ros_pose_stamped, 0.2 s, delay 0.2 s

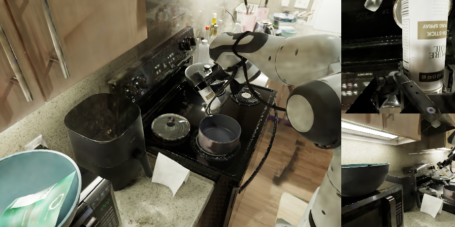R 591 -329 328, 64 6 -77, -7 100 2, 53. Camera 110 444 923, 49 -59 -64, -77 -64 0
pose: {position: {x: 0.5906, y: -0.3289, z: 0.3278}, orientation: {x: -0.031, y: 0.940, z: 0.022, w: 0.339}}
gripper: {position: 0.0528}

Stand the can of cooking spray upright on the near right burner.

pose: {position: {x: 0.6030, y: -0.4858, z: 0.3167}, orientation: {x: 0.007, y: 0.891, z: -0.017, w: 0.454}}
gripper: {position: 0.0119}
